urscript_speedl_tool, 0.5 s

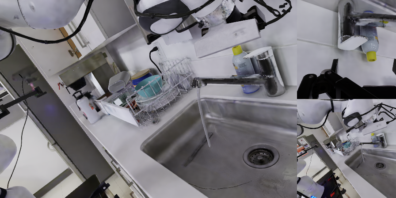R 219 158 582, 38 71 60, -84 -1 54, 89. Camera 422, -17 31 93, 88 47 0

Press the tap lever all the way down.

halt
